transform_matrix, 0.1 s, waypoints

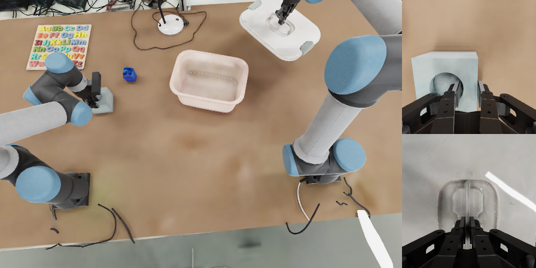R 595 -422 243, 0 1 -100, 59 -81 -1, 5. L 370 420 87, 0 0 -100, -100 -3 0, 24. Camera -154 -15 1024, 33 -2 -94, -9 -100 -1
right matrix: 0.811 0.586 -0.002 0.595 0.586 -0.811 0.005 -0.422 0.002 -0.005 -1.000 0.243; gripper: 0.005
left matrix: 0.026 -1.000 -0.002 0.370 -1.000 -0.026 0.001 0.420 -0.001 0.002 -1.000 0.087; gripper: 0.024

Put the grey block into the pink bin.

right matrix: 0.810 0.586 -0.002 0.595 0.586 -0.810 0.005 -0.423 0.001 -0.005 -1.000 0.243; gripper: 0.000
left matrix: 0.020 -1.000 -0.002 0.370 -1.000 -0.020 -0.002 0.421 0.001 0.002 -1.000 0.106; gripper: 0.000
